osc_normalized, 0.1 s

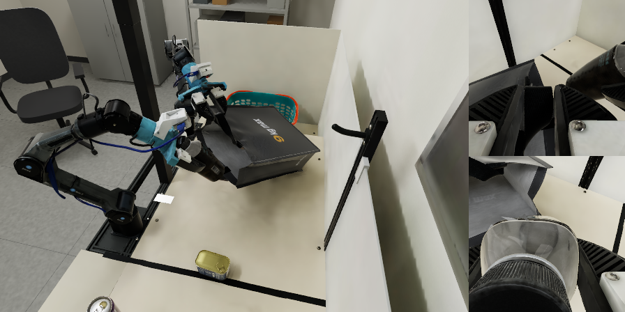R 235 -193 291, 68 29 -67, 43 -90 5, 66. L 252 -45 347, 64 -65 -40, -71 -70 0, 26. Camera 464 -750 825, -16 73 -67, 98 22 0

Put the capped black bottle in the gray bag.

[-0.028, 0.068, 0.007, 0.035, -0.018, 0.054, 0.45, 0.000, 0.000, 0.000, 0.000, 0.000, 0.000, 1.00]
